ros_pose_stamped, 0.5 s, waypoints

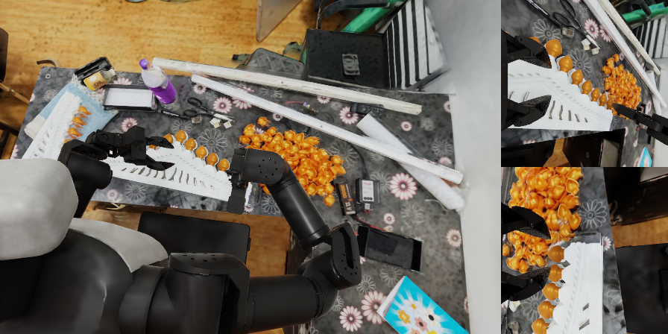R 330 -261 85, 17 -2 -98, 7 100 -1, 57. L 354 14 88, 15 -63 -76, -97 -24 1, 56. Camera 116 -305 1019, 24 4 -97, 13 -99 -1
right_pose: {position: {x: 0.3303, y: -0.2606, z: 0.0851}, orientation: {x: 0.035, y: 0.996, z: -0.006, w: 0.087}}
right_gripper: {position: 0.0568}
left_pose: {position: {x: 0.3543, y: 0.0138, z: 0.0878}, orientation: {x: 0.740, y: -0.576, z: 0.272, w: 0.217}}
left_gripper: {position: 0.0558}

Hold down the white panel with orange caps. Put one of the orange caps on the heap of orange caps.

right_pose: {position: {x: 0.3323, y: -0.2585, z: 0.0757}, orientation: {x: 0.035, y: 0.996, z: -0.002, w: 0.087}}
right_gripper: {position: 0.0392}
left_pose: {position: {x: 0.3545, y: 0.0170, z: 0.0757}, orientation: {x: 0.740, y: -0.579, z: 0.267, w: 0.212}}
left_gripper: {position: 0.0003}
